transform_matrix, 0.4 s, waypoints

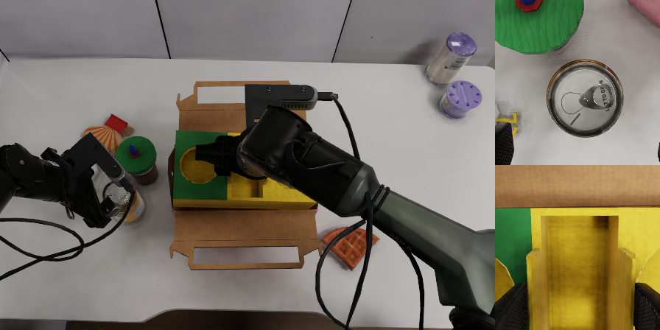R 287 -2 259, 35 11 -93, 2 -99 -11, 60. L 276 258 143, 23 -25 -94, -75 -67 -1, 84. Camera 10 5 863, 40 -1 -91, 0 -100 1
right matrix: 0.938 0.017 0.346 0.287 -0.023 -0.993 0.112 -0.002 0.345 -0.113 -0.932 0.259; gripper: 0.060
left matrix: 0.624 -0.746 0.233 0.276 -0.702 -0.666 -0.253 0.258 0.344 -0.006 -0.939 0.143; gripper: 0.084

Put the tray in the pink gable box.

right matrix: 0.947 0.014 0.321 0.287 -0.014 -0.996 0.086 -0.001 0.321 -0.086 -0.943 0.246; gripper: 0.048
left matrix: 0.623 -0.746 0.234 0.276 -0.702 -0.666 -0.252 0.258 0.344 -0.007 -0.939 0.143; gripper: 0.085
